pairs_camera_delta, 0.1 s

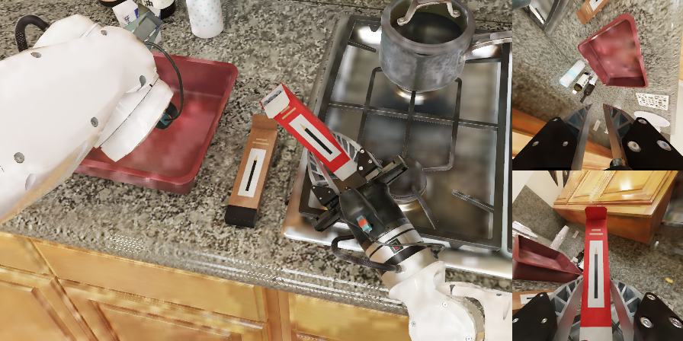R 96 -33 894, -49 -78 38, 75 -60 -28, 38. L -172 -136 780, -17 -23 96, -67 74 6, 17. Camera 839, -7 -60 -79

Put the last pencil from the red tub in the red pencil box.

R: position x=+0 y=+0 z=+0 rotation rx=-0.2 ry=+0.0 rz=+0.0 grip=-14 | L: position x=-23 y=-1 z=+2 rotation rx=+0.0 ry=+0.0 rz=-0.1 grip=+1
